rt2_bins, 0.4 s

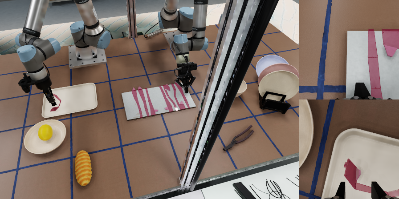R 472 -563 63, 13 5 -99, -96 -26 -14, 36. L 542 184 24, 58 0 -82, 1 -100 1, 0. Camera 1324 -241 918, -65 16 -75, 25 97 0

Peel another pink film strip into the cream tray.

0 122 186 173 127 127 125 152 128 128 128 128 128 128 254
